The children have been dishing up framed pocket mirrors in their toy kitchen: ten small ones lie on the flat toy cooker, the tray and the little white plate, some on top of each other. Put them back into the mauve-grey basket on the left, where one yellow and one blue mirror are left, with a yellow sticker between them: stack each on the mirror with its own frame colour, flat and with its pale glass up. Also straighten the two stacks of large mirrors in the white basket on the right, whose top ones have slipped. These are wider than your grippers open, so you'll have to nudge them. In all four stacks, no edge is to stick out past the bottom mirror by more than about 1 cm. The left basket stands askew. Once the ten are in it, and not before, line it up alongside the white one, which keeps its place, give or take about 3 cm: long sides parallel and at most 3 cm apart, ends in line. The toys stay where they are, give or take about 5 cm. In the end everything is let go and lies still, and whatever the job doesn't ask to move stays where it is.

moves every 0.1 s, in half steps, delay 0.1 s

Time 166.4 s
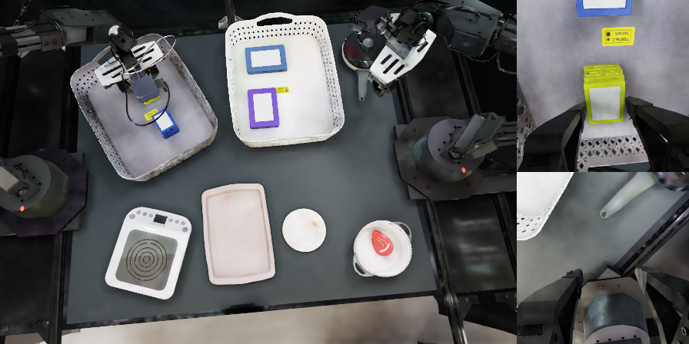C574 R569674351500600498571501570052 L427697365500600499417499444040

L502500498
hold
hold
L500498500500500498514
L500498500500500498513
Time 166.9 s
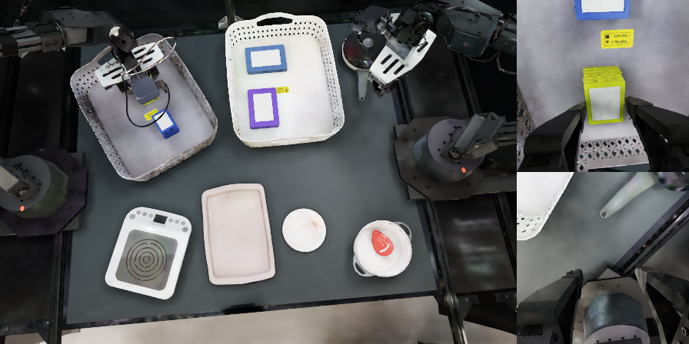C574 R569674351500600498571501570052 L427698365500600499417499445042

L500500502500498500509
hold
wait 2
L502490504
L501480506
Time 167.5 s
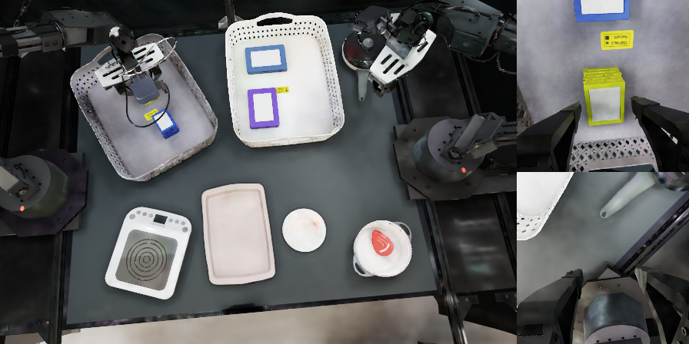C574 R569674351500600498571501570052 L427698364500600498417499445052

L496460504502500496500
L488444499505502492500
L452440481507502491500
L415448466507504491500
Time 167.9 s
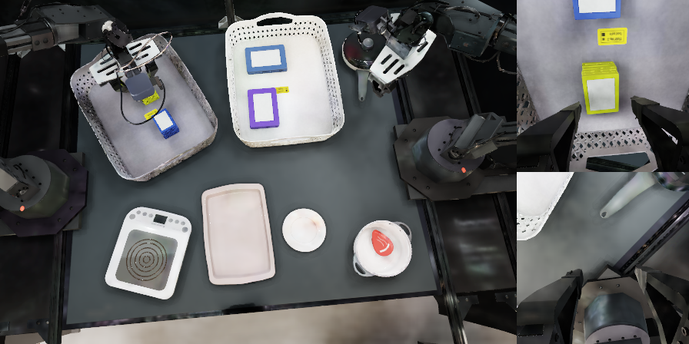C574 R569674351500600498571501570052 L426691364501600499416501446052

L382460452507502489500
L365474443507502489500
L379486446507502489500
L398494452505500490500
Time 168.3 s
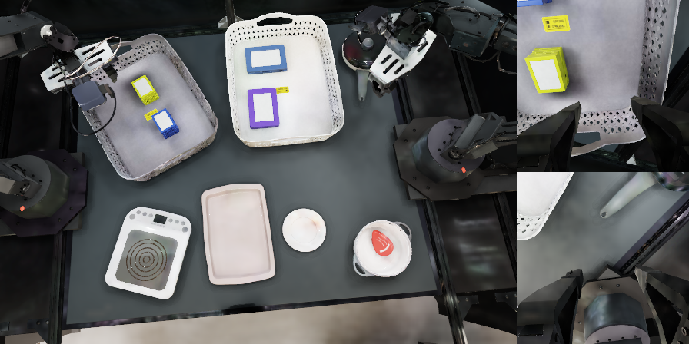C574 R569674351500600498571501570052 L406684356509600505414510449052

L433504467503500492500
L458514478501500494500
L481514486
L493510493
